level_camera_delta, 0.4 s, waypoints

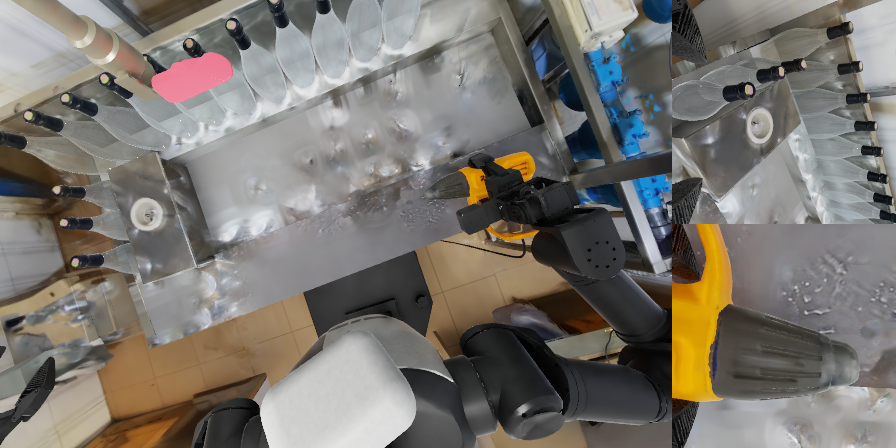R 279 797 114, -15 94 29, -39 -33 86, 91. L -615 515 -226, 13 58 81, 98 2 -18, 92. Camera 921, -9 100 1, 100 9 0

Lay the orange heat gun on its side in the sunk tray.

R472461514503479500459
